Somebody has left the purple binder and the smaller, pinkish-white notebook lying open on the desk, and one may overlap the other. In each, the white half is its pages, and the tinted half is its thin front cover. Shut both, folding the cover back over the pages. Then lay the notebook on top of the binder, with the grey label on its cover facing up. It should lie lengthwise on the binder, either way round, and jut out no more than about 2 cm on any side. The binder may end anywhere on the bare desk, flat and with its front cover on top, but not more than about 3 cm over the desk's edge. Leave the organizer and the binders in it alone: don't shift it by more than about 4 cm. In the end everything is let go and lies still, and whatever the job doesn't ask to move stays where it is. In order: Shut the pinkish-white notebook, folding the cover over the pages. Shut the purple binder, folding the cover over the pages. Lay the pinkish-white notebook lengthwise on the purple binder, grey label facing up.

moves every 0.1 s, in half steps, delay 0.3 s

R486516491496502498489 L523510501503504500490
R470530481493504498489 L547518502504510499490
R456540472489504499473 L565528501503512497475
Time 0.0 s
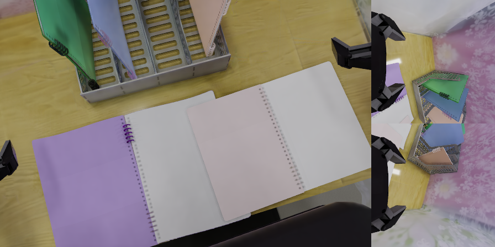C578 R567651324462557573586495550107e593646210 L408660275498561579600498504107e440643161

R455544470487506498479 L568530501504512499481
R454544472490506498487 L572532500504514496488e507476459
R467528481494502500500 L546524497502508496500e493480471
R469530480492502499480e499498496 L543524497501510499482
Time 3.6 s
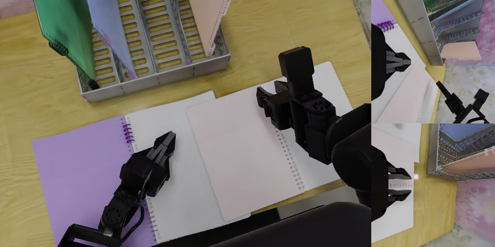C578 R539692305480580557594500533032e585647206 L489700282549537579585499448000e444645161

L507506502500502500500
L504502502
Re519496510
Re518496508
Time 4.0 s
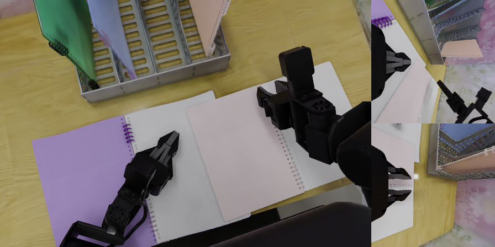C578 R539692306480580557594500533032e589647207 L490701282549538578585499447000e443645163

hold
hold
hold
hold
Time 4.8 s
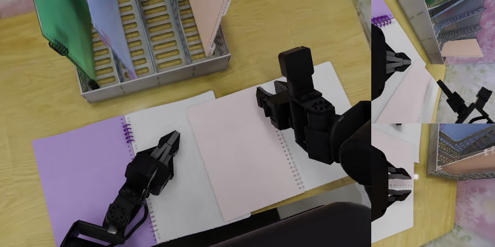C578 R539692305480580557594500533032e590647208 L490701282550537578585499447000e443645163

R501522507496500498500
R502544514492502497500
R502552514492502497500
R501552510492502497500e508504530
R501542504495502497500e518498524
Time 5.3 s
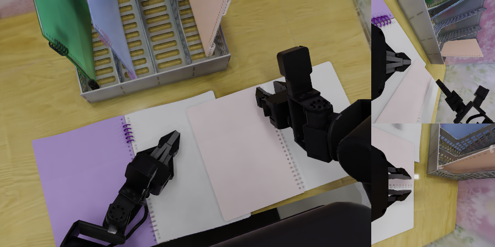C578 R539696307481582554595500532032e590647210 L490701282550537578585499447000e443645163

R503530503
R499518499
R501512499
R501508499
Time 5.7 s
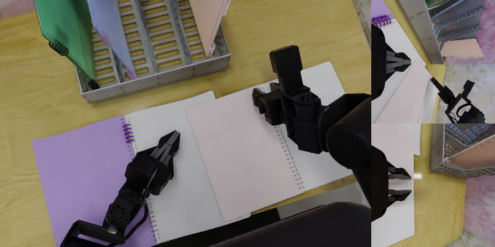C578 R539705308483584552595500531032e591648214 L490701282550537578585499447000e443645163

R503508497
R503506497499500499468e514496507
R504506496499500499468e514496507
R510508496497500497481
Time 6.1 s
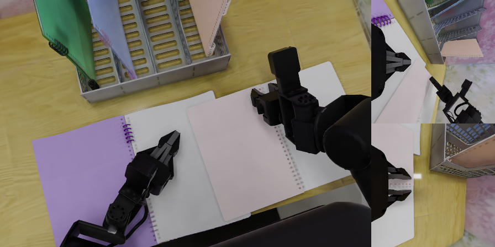C578 R539705309483583552595500531032e592647215 L490701282550537578585499447000e443645163

R506508495499500499493
R506508495499500499493
R506508495499500499493
R506490495501500499493
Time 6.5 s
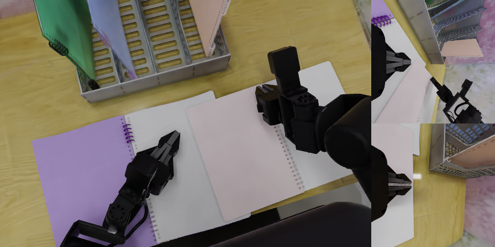C578 R539705309482583553595500531007e594647215 L490701282550537578585499447000e443645163

R506470495506500500493
R503442495511500504493
R502424496514500504493
R503434492512500505493
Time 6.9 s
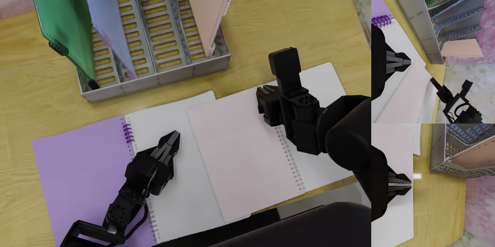C578 R539703308483583554595500531007e594646214 L490701282550537578585499447000e443645163

R505448488511500504493
R505472490
R501488499
R500494503
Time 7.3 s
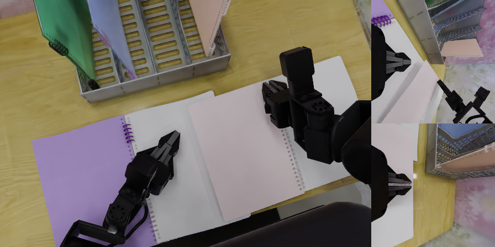C578 R540691306480577560595500531007e597644209 L490701282550537578585499447000e443645163

R500496503
R500496503
R500494503
R499496501
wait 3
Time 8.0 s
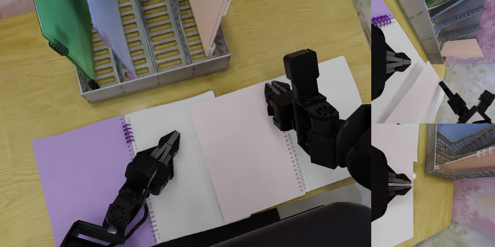C578 R540690306480577561595499531007e598643208 L490701282550537578585499447000e444646164

hold
L526506512500502500500
L554510522500504500500
L546508518
L541504517
L548506519e508512527
R498526504493500498493 L539500514e497508524
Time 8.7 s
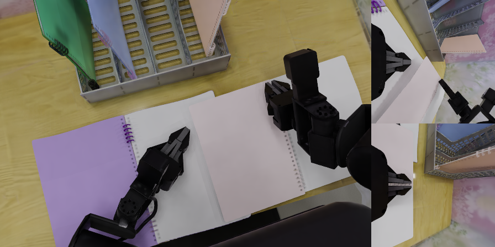C578 R540689306480577561595499531007e598643208 L498702285551537577583499445000e446648167

R498552510487500498493e495510534 L517500504
R498562510486500496493e493512538 L501504499
R499560508488500495493
R500546506490500495493 Le483500507
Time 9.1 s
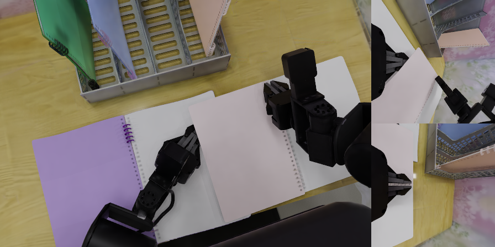C578 R540694307481579558595500531007e597644210 L504703288551537578584500445000e448649170

R501534504493500495493 Le478500509
R501520501496500498514
R500508497497500500517
R501504499499500499513
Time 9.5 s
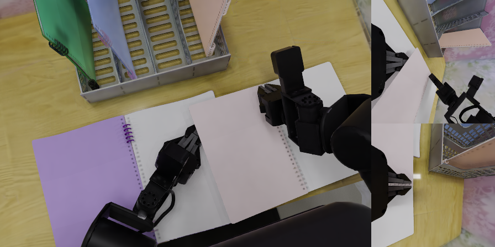C578 R539703308483583553595500531000e595646215 L505703288551537577584500445000e446649171

R501504499
R501504499
R502504496
R500502497
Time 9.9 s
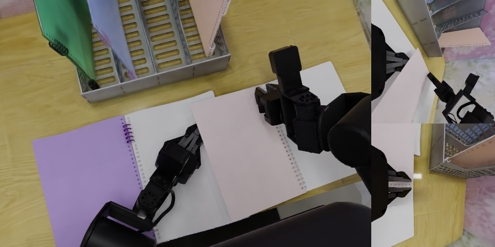C578 R539704308483584552595500531017e595646216 L505703288551537577584499445000e445649171

R500482497500500500505 L508492503
R500462497500500500505 L518482505500502500500
R516440510508506503506 L522462507501506499500
R533430519517512504500e524486479 L522448510501508499500
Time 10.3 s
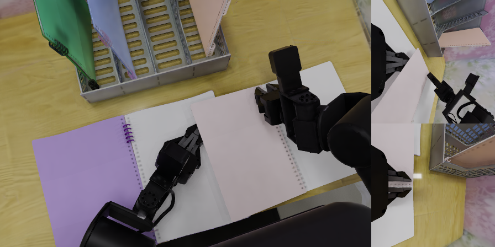C578 R539703308483584551595500532019e595646216 L505703288551538577584499445000e445649172

R557432525521516503500e539476468 L523444511503510500500
R572434530524516503500 L528444510503510500500e483502517
R582438532524516503505 L540438515500512500500e490506528
R585442529524516503505 L553432520500514500500
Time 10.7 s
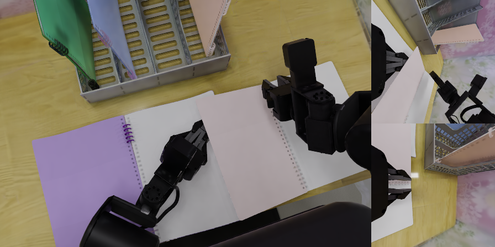C578 R545690311485578560597499525025e598644212 L510694289555537575581499441000e445650173

R576452526521516503505 L558438523504512499500
R567462521515514502500 L558456521504512499500
R558466521514512501500 L554468519500512500500
R557466522515512502500 L558472523500510500500
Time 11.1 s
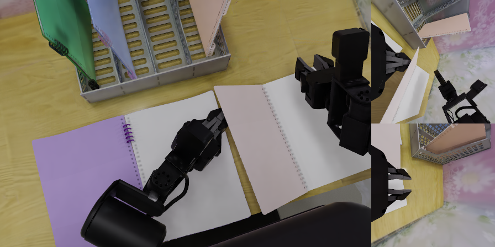C578 R559679317490568573599499515029e604639206 L518684292561538570576499435000e444651178

R555468520515510502500 L565474525501510499500e510508563
R547474517511508501500 L557484519501510499500e502506560
R525490507506506500500 L555494520501506501500
R507496502 L565500522
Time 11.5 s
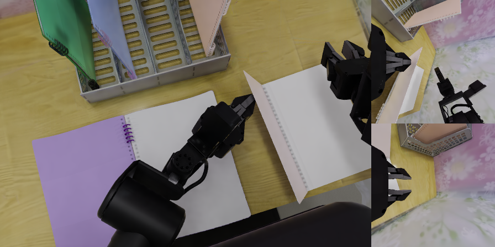C578 R572671322495558581600500506031e605636201 L531677296567537565570499429000e449653188

L558500518
L556510518e518500545
L557518519e515498551
L549510516
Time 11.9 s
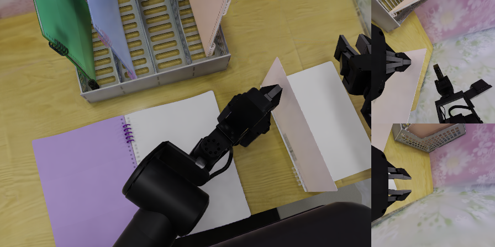C578 R575670323497556583600500503031e606635199 L543676301568537563568499427000e454654198

L540512512
L535516512
Re511494504 L529518509e501494534
Re511494504 L524514509e491494538
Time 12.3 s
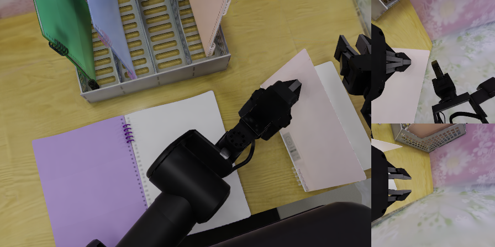C578 R575670323497556583600500503031e606635199 L552680304568537563568499427000e458654205

L511508506
L511508504
L514506504
L514506504e491494526
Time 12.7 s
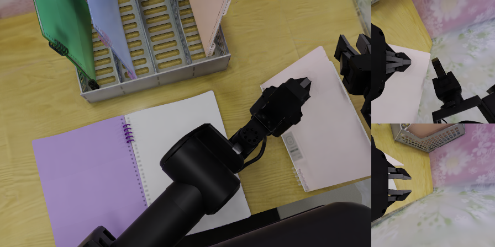C578 R575669323497556583600500503031e607635199 L556683305568538563568499427000e459653210

L511506504e485494529
L507508505
L507508502
L510506502
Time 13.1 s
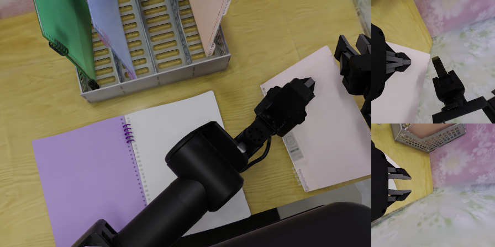C578 R575670323497556583600500503031e607635199 L559684306568537563568499427000e459652213

L508502503e492494521
L504500502e489494521
hold
hold
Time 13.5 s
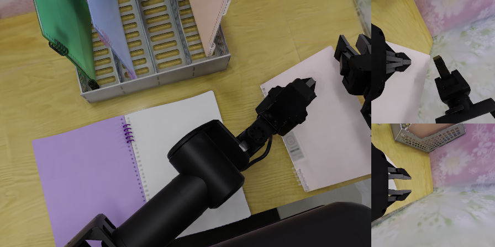C578 R575670323497556583600500503031e607635199 L561686306568537563568498427000e458652216

hold
hold
hold
hold
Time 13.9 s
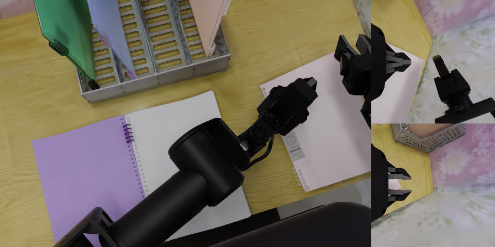C578 R575670323497556583600500503031e607635199 L560686306568537563568499427000e457651217

hold
R482502495497498500500 L471492494
R463504488 L443486487500498500500
R465498491499496501500 L452492491
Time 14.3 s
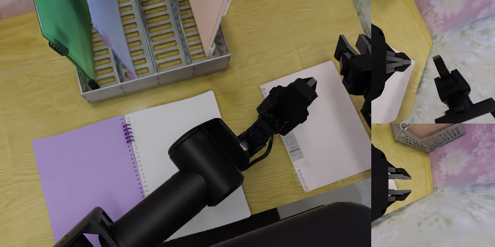C578 R575670323497556583600500503031e607635199 L560686306568537563568499427000e456651217

R458500489497496500500 L455492489500496500500
R446502484496496498500 L441488485500496500500
R433502482497494500500 L427490484500494500500e433494476
R455498489 L454492490e453494489
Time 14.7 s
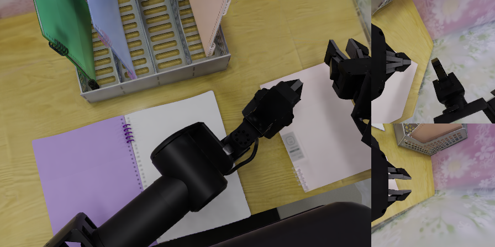C578 R569671321497558581600499504031e605636200 L551683304567537564569500428000e448652214

R454500487497496500500 L455492489
R444502485496496498500 L443488484501498499500
R432500483496494501500 L427492484500494500500
R455498489 L455494489
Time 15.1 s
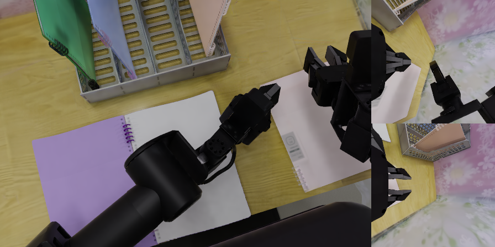C578 R558672317495560580600499507031e602639201 L539682301566537566571500429000e438650209

R455498489497496500500 L455494492500496500500
R446500484496496498500e487514522 L441492485
R432498483497494500500e484516525 L427494484500494500500
R455500492 L454494490e477492467
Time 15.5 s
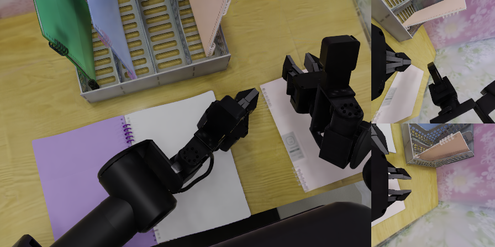C578 R548673314493563577600499510031e599642204 L528680299564537568573500432000e429648204

R455502489497496500500 L455496489e478490466
R450502486497496500500 L444498485500496500500
R444500485496496501500 L438500488500494500500
R455502489e487510522 L453496489
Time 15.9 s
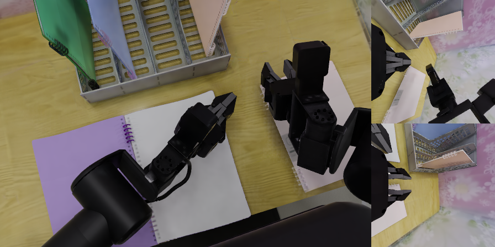C578 R538673310492565575599498513031e595644207 L516679296562537569574499433000e422645198

R472498495e507502523 L473498494
R483500499500496500500 L480498496500498500500
R485500498 L478498493
R483500496 L476498494
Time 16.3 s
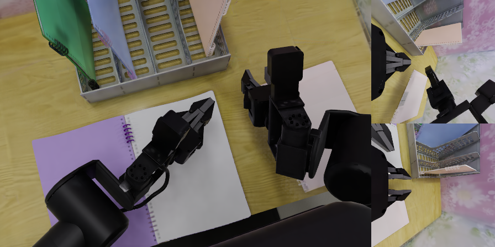C578 R529674308490567574599499514031e591647210 L506679294560537571576500435000e416642193

R486500496 L480498496500498500500
R489498499500498500500e506502516 L486498496
R493498501e510500520 L488500495
R494498502 L489498496
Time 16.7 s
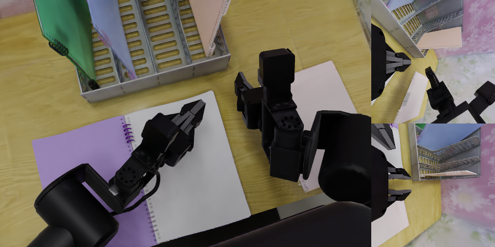C578 R526674307489567573599499516031e592647212 L502679293560537571577499436000e414640191

R492500499 L489498496
R492498499 L490498498
R493498501500500500500 L490500498500498500500
R496498501e505500514 L494500500
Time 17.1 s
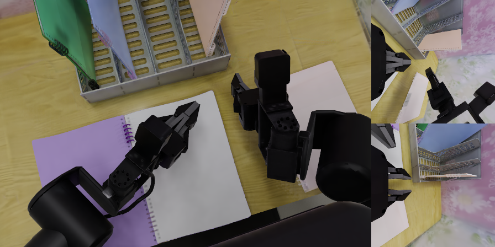C578 R525674306489567573599499516031e593647213 L500679292559537572577499436000e412639190

Re508500515
hold
hold
hold
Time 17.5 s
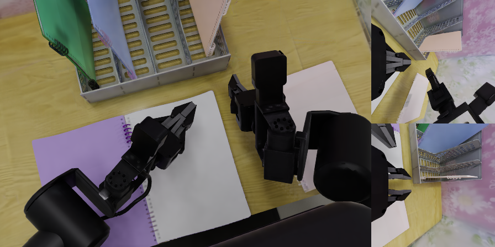C578 R524674306489567573599499516031e593647214 L499679292559537572578499437000e412638189

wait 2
Le520512480
Le539522463
Le551526455
Le557526455
L494502500e565526453
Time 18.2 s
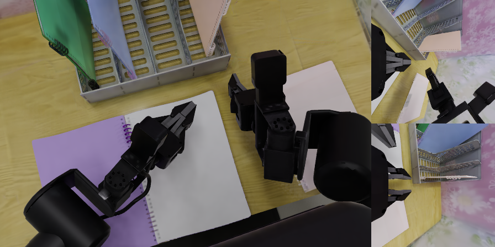C578 R523674306488567573599499516031e593647215 L499679292559537572577500437000e415640186

L493504498e573526449
L490506498e581524450
L490508498e587522450
L487508498e589518453
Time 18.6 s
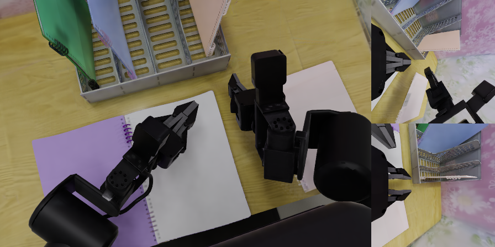C578 R523674306488567573599499516031e593647215 L500678292560536572577500436000e424644179

L489508496e537506478
L489510496e538506480
L495506497e516502491
L499504499e535506485
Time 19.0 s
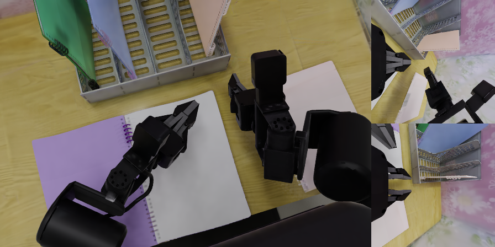C578 R523674306488567573599499516031e593647215 L499678293559536572578499437000e434647174

L497504500e503500497
L499502499e519502491
Le494498502
Le514502495
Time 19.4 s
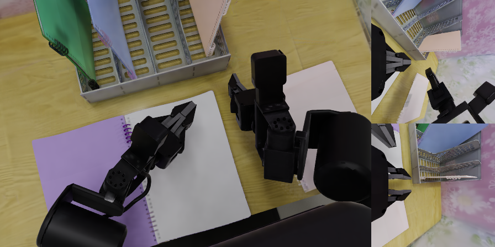C578 R523674306488567573599499516031e593647215 L499679292559536572578498438000e436648173

Le491498505
Le512502495
Le488498505
Le512502495
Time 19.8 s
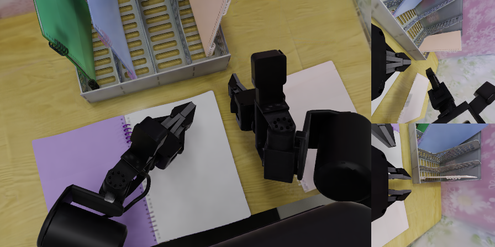C578 R523674306488567573599499516031e593647215 L499679292558537572578498438000e437648172

Le491498505
Le512502495
Le488498505
Le510502496
